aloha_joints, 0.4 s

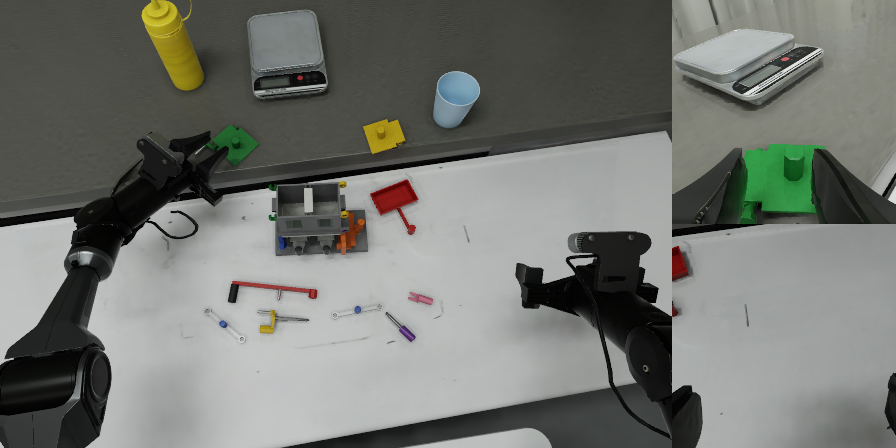R joints -8 62 -48 0 42 0, 287 -335 200, 60 -9 -80, -14 -99 0, 98. L joints -1 133 -99 78 -46 -50, 599 153 149, 68 -69 -25, -73 -65 -20, 33. Camera 161 1 794, 38 -5 -92, -14 -99 0
[-0.015, 2.319, -1.730, 1.367, -0.807, -0.873, 0.33, -0.144, 1.081, -0.833, 0.003, 0.739, 0.002, 0.99]

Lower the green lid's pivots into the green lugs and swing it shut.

[-0.056, 2.409, -1.837, 1.374, -0.781, -0.905, 0.33, -0.144, 1.081, -0.833, 0.003, 0.739, 0.002, 1.00]
